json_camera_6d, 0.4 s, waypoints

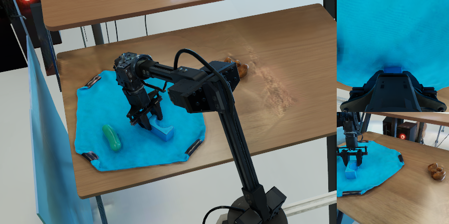R -39 20 876, 33 76 56, 63 -61 47, 29. Camera 733, 0 -61 -79
{"arm": {"position": [-0.039, 0.020, 0.876], "rotation": [-0.701, -0.200, 0.685, 0.634, -0.613, 0.470], "gripper": 0.029}}

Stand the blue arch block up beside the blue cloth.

{"arm": {"position": [-0.017, -0.019, 0.841], "rotation": [-0.757, -0.456, 0.468, 0.649, -0.610, 0.455], "gripper": 0.000}}
